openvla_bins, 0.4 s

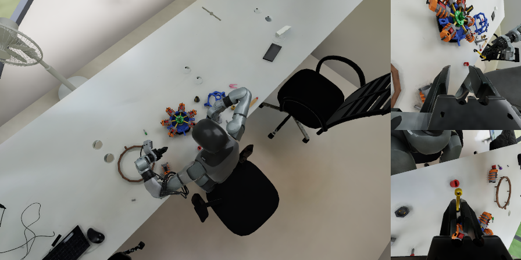R 49 35 1179, -27 75 60, -83 13 -54, 5. L -176 107 1105, 54 -36 76, 73 -25 -64, 35. Camera 1235, -1 -30 -95

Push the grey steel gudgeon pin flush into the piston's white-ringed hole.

124 142 127 63 160 181 0 128 128 128 128 128 128 109
